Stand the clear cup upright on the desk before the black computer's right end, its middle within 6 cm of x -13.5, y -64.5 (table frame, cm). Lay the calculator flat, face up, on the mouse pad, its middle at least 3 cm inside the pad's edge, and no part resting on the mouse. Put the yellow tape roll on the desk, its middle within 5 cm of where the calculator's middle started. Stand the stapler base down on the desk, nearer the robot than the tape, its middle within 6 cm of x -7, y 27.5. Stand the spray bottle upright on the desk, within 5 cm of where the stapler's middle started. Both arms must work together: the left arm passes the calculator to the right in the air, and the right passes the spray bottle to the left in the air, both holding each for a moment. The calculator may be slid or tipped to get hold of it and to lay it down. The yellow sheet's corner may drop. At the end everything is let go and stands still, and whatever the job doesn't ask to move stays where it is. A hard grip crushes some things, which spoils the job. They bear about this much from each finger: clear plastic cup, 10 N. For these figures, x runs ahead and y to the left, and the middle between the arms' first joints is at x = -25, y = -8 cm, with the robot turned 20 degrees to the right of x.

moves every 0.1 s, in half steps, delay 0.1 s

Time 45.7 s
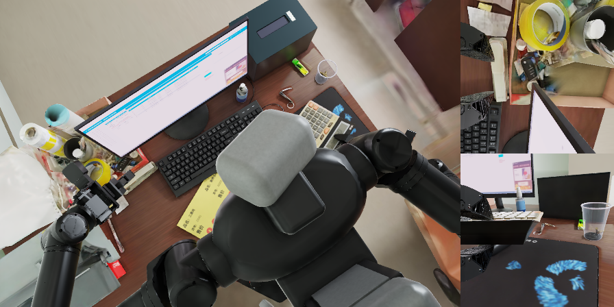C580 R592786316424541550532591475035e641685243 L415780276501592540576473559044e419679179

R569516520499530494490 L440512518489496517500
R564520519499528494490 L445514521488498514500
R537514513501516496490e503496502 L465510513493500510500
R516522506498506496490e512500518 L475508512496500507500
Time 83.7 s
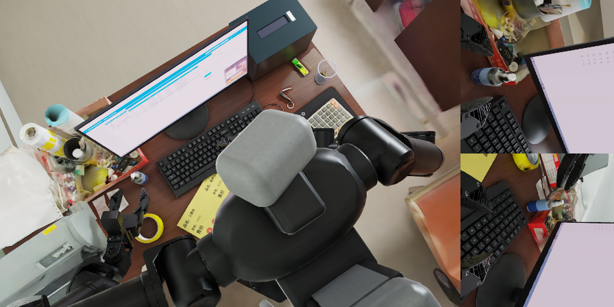C580 R488780299410544506507500600059e629725288 L422776268494557582600500507060e414663189

done
